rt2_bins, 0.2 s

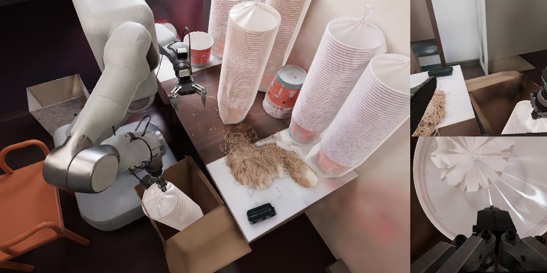R -56 -381 -89, 3 -26 -97, -13 96 -26, 0. L 144 -242 221, -25 -96 -16, -97 25 0, 100. Camera -90 -791 919, 27 49 -83, 89 -45 2

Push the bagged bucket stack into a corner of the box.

0 125 117 128 119 128 127 255 128 128 128 128 128 128 0
